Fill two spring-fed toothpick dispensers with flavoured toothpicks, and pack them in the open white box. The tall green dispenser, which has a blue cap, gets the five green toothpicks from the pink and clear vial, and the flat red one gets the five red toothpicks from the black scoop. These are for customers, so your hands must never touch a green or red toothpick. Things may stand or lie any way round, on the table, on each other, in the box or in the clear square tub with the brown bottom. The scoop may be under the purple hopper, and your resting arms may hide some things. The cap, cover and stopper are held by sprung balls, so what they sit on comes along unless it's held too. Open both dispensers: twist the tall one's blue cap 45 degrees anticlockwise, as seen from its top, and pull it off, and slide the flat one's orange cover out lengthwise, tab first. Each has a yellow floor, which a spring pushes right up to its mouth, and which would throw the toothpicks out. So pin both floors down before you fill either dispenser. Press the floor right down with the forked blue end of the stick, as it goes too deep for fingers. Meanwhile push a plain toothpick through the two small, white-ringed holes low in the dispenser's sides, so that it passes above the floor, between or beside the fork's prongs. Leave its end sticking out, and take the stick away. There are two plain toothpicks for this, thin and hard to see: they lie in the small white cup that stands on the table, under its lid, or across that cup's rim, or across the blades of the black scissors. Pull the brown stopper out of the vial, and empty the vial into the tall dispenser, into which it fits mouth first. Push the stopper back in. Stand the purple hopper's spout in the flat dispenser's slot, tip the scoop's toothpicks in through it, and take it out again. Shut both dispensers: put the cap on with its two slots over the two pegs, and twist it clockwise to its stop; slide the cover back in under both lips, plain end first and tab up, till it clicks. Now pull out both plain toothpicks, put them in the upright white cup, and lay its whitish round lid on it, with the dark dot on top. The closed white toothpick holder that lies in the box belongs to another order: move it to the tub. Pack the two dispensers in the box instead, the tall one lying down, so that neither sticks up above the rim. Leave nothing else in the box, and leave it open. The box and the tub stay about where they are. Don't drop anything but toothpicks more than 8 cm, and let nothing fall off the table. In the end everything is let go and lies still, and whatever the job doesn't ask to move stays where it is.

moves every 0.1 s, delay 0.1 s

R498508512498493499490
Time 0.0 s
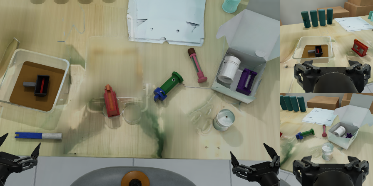C571 R579770298481560578597501523102e570728155 L415768305523556580596501471102e428736160

R496517524496487498490
R498515523497489498493
R497514523497489498484e551498529
R496515523496488498486e555493533
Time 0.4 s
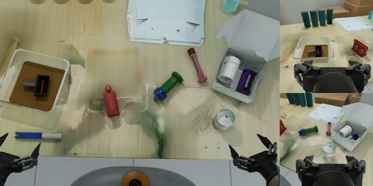C571 R577777308469565569591500541085e587729165 L415768305523556580596501471102e428736160

R498515522496488497489
R499509513498494499500
R499507511499495499500
R498508511498494499500e527489519
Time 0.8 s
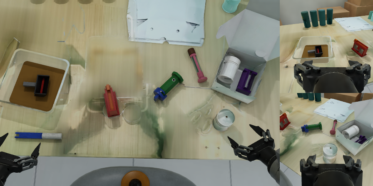C571 R576780312464568564587500549078e599727174 L415768305523556580596501471102e428736160

R499507512498494499500e530485521
R500507509498495499500
R499506507499496499500
R499504506500497499500
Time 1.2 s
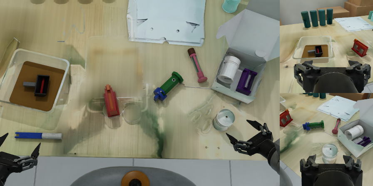C571 R576783316461570560583500555078e608723181 L415768305523556580596501471102e428736160

R499504506499497499500e516488512
R499504506499497500500e518485513
R500504505499497499500
R500504503
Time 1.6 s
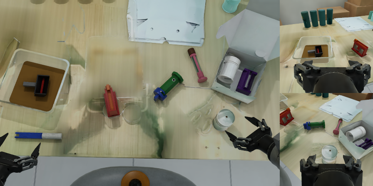C571 R575784318459571558581500558078e612720184 L415768305523556580596501471102e428736160

R500501503
Re505494503
Re505493502
R500502499
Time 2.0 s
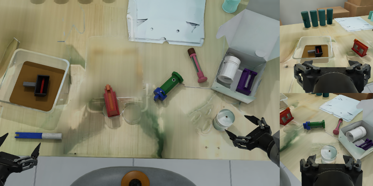C571 R575784319459571558581499559078e614719186 L415768305523556580596501471102e428736160

R500502498
hold
hold
hold
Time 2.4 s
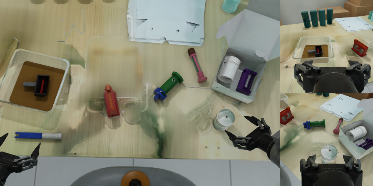C571 R575785319459571557581500559078e615719187 L415768305523556580596501471102e428736160

hold
R496507506
R492513510500499500500
R490513511e509499518
R493509509e510495515
R494508507
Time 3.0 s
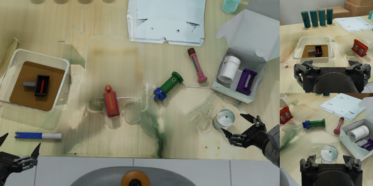C571 R572790323458571557581500559078e616719191 L415768305523556580596501471102e428736160

R495507506
R496506506
R497505505e506495510
R497504505e508493510
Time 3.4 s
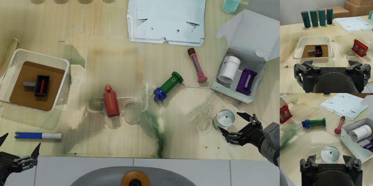C571 R571792325458571557581500559078e618719194 L415768305523556580596501471102e428736160

R497505504
R497505504
R498503504
R499501502500499500460e504496505
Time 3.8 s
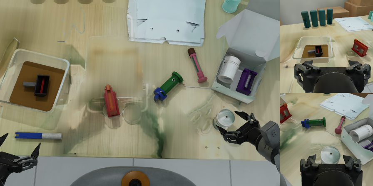C571 R570793325458571557580500559073e619718196 L415768305523556580596501471102e428736160

R499499501500499500460e504495504
R500500501500500500460
R499500501500500500460
R500500501500500500460
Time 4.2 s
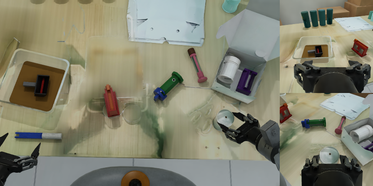C571 R570793326458571557580500560057e620717197 L415768305523556580596501471102e428736160

R500500501500500500460
hold
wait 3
R501485500 L512503509497497500489
R502470499 L523506517495494500489
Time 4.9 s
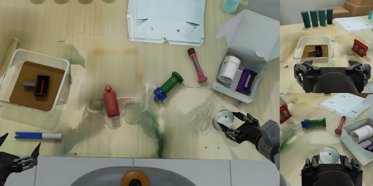C571 R570792326458571556580501559057e621715197 L415770306520559578597501474100e424736161

R502462500501498500490 L534502522496496499491e440483507
R513479496501494500490e513471502 L535503522496495499483e388456514
R527494494500491499490e515468506 L537513517491496501486e371452539
R536505492499491498490 L541517515490495500490e389469563
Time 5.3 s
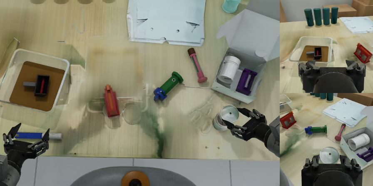C571 R576782324452570553574500567057e624708198 L426769316514561578599499484079e401732173

R535512494500491499490 L542517516489495501485e411489583
R534520494500491499490 L542516517489494501487e438509594
R534524494499492499490 L539512519491495502490e465523592
R531524495499492499490 L537509521492495501484e489532586
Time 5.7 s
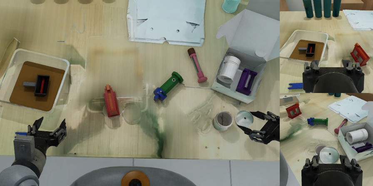C571 R586788322446570547565500576057e627703202 L437775322506570571600498493066e382733195

R529527496499493499490 L536506524494496500486
R527527496499493499490 L533504524496496500490
R520526498500495500490 L533505523495495500486e528532561
R514525502501497500490 L532506523494494500488e533528560
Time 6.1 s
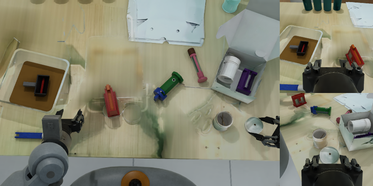C571 R597800319442571540556500583057e628706209 L451778331499577563600499503046e386746227

R509525501 L531505524495495500492
R505519502 L531506523495495499486
R502515502 L530507522495494500487e454400636
R499511501 L517504524496494505491e468389631
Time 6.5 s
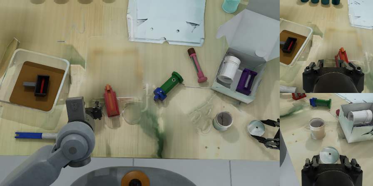C571 R599807319442571540556500583057e626712211 L463780337499582558599494509032e390742252

R499507501 L509503517496496505500e491420589
R499502501500499500516 L501503519497495506500e505443561
R499500501500499500516 L504501518499496504500
R500500501500500500514 L512503512498497501500
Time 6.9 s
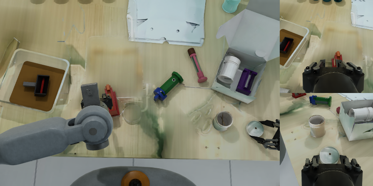C571 R598808320442571539556500583067e625714211 L468782343493584553599499515030e386719280

R500500500500500500505 L509503509498497501500e512484521
L507501508
L506501507499499500500
L505502504e506486512
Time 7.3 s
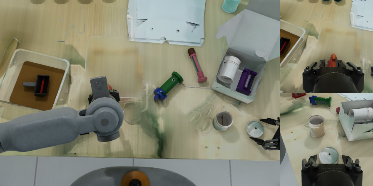C571 R599808320442571539556500583072e625714211 L472783346491586551598499518030e391713288

L504501505499499500500e506481515
L503500505
L504500505499499501500
L505501503e508484512
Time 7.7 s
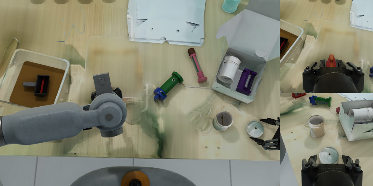C571 R599808320442571539556500583072e625714211 L474783347490587549598500519030e393709292

L503500503e505484510
L499499503
hold
hold
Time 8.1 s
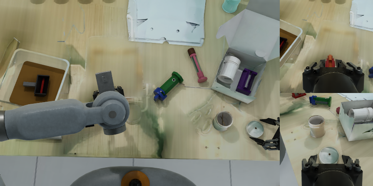C571 R599808320442571539556500583072e626712211 L474783348490586549598501520030e394706294

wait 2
R508482493500498501500
R517464487500497501500
R498461497501492501510
R469469505501487503510
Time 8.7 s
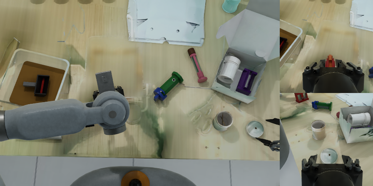C571 R601798317438570536551501586074e627708211 L474783348490586549598501520030e394706294

R456479512501489504507
R461487514502492503500
R462492511501492503500
R476495508501495502500
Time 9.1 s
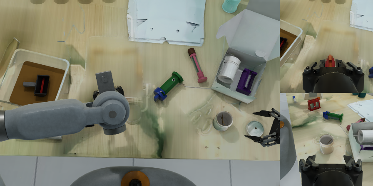C571 R584793321430567527538502593081e627712216 L474783348490586549598501520030e394706294

R476494510502496502507
R470496509501494502507
R460495510501492503505
R475495509501496502500
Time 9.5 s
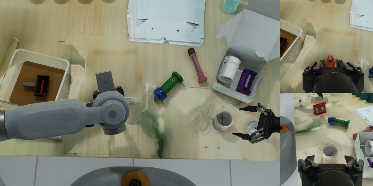C571 R573791323427564522530502595087e624718220 L474783348490586549598501520030e394706294

R476496508501496502500
R470498508500494502500
R461497510501493503500
R476496509501496502500
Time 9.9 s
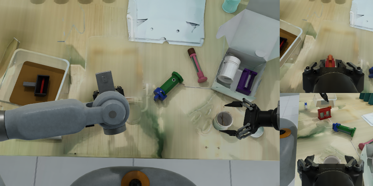C571 R561791326423562517523503597087e621723225 L474783348490586549598501520030e394706294

R476496508501496502507e497504515
R471498509500495502507e495506519
R463498509500493502505
R477498507501496501500
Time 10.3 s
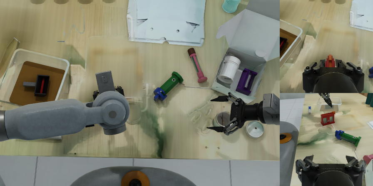C571 R551791328421561511516503599094e619726231 L474783348490586549598501520030e394706294

R477498508501496502500
R471500508500495502500
R461499510501493503500e489509525
R477498507501496501500e496500518
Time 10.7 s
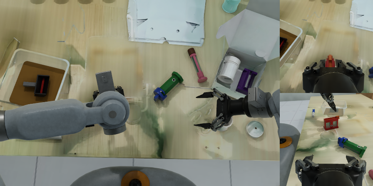C571 R540790331419558506509503600094e615731238 L474783348490586549598501520030e394706294

R478499508501496501507
R471500508500495501507
R462499509500494502505
R477499507500496502500
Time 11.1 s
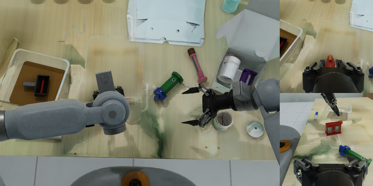C571 R529790333418557501502502600100e611733245 L474783348490586549598501520030e394706294

R478500507500496502500e493499519
R472502509501495501500e491499523
R463501510501494502500
R476500507501496501500
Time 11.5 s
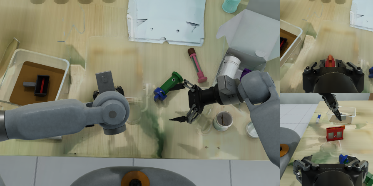C571 R516790336416554495495502600100e605735254 L474783348490586549598501520030e394706294

R478502506500497501500
R472504508500496501500
R463504508500494502500e480502527
R477502506501496501500e491496520
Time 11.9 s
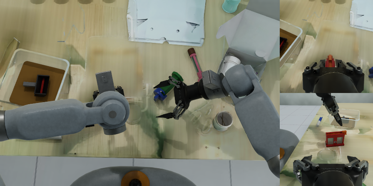C571 R505792338416553490489501599100e598737261 L474783348490586549598501520030e394706294

R480505508501497501500
R473508508500497501500
R466508507500496501500
R477504505500497501500
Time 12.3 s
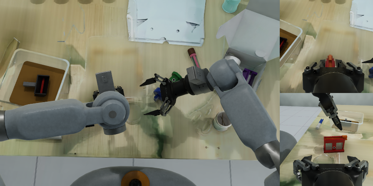C571 R494794341415551486484501599100e592738268 L474783348490586549598501520030e394706294

R484504506500498501500
R485506506e491495514
R484506504500498500500e492494514
R488506503
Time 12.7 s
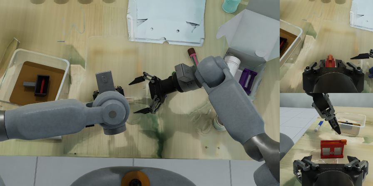C571 R488796342415551484482501598100e587738273 L474783348490586549598501520030e394706294

R490503504
R492503503501499500500
R494502503
R494502503
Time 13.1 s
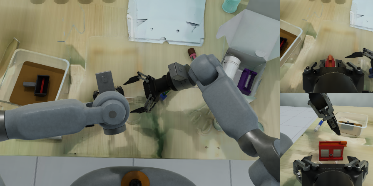C571 R485797343415551483481500598100e585737275 L474783348490586549598501520030e394706294

R494502503500499500500e498494508
R494502502e498493509
R497503503
R498501502
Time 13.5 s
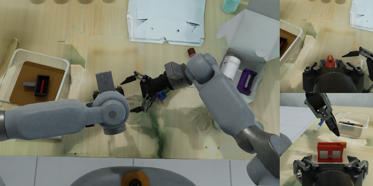C571 R483798343416551482480500598100e583736277 L474783348490586549598501520030e394706294

hold
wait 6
R492505499 L499508505
R485509498 L498515510
R482510495500499501500 L496518510500499500500
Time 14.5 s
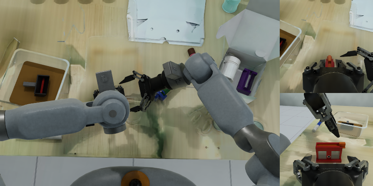C571 R480799344415551483480500598100e582737278 L474786350490586549598500519030e395706294

R487509495 L496514507e503490506
R491509496 L497511505e504486508
R492507497 L497507506
R493506496 L498507505
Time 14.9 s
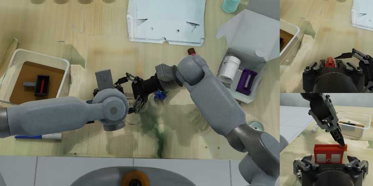C571 R475801343415550483480499598100e578738279 L473791352490586549598500520030e396704296

R494506496 L499506503
R495506497 L498506503e504490506
R495505497e499498503 L499506502e505487507
R495505497e500497503 L497504504
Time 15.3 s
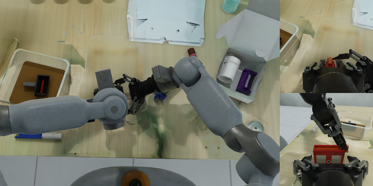C571 R473803342415549483480500598100e577738279 L473793353490586549598500520030e396703297

R497504498 L498505503
R499502499500500500460 L499503502500500501470
R499500499500500500460 L500501500500500501471e503496503
R500500499500500500460 L500501500500500500481e501496502
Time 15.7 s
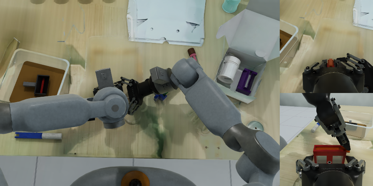C571 R472804342415550482480500598083e577738280 L473794354489586549598500520009e397701298

R500500499500500500460 L499500500500500500493
R500500499500500500460 L499500500500500500493
R500500499500500500460 L499500500500500500493
hold
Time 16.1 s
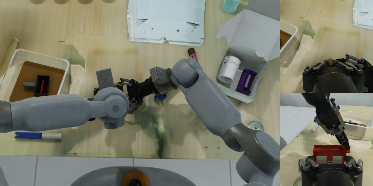C571 R472804342415550483480500598084e577738280 L473794354490586549598500520009e397700298

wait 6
L497500511
L495500522
L492500531
L493500530
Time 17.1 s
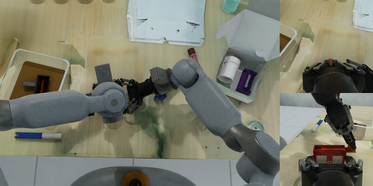C571 R472804342415550483480500598084e577738279 L471794361490586549598500520008e398699298

L493499528
L493499527
L495499520
L498499512
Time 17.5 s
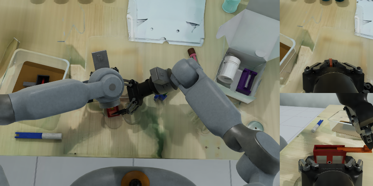C571 R472804341415550482479500598084e577738279 L469794370490586549598500520008e399699299

L498498510
L499498510
L498498511
L500499509
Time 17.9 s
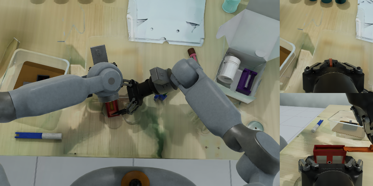C571 R472804341415550482479500598084e577738279 L468794373489586549598500520008e399698300

L501499507
L501498507
L501498507
L501498507
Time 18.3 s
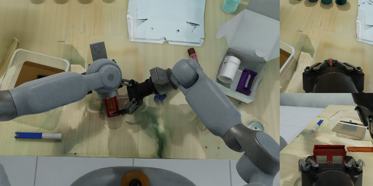C571 R472804341415550482479500598084e577738279 L467794376489586549598501520008e400698300

L502498505
L502498503
L503499501
L503499501
